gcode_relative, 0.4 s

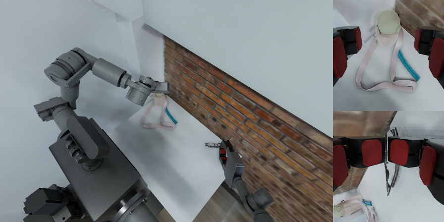R 631 -279 42, 60 57 -56, -41 -38 -83, 1. L 513 243 263, 42 36 -84, 65 -76 0, 106. Camera 86 -283 1106, 37 38 -85, 72 -69 0

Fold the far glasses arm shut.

T1 G91 G1 X0.7 Y-1.1 Z-3.8 A0.0 B0.0 C0.0 S0.0
